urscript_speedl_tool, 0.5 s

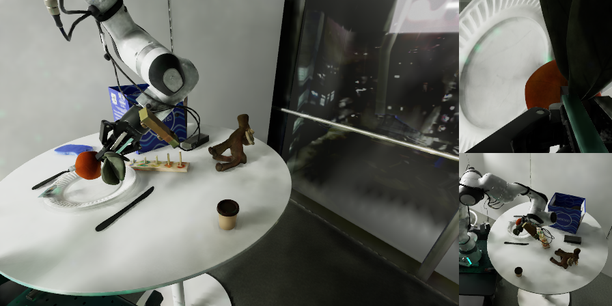R -333 272 509, -66 64 -40, -39 -75 -54, 10. Camera 374, 2 44 90, 100 -4 0

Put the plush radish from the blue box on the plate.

speedl(in_tool([0.008, -0.026, 0.021, 0.00, 0.00, 0.00]), a=5)
rq_move(169)
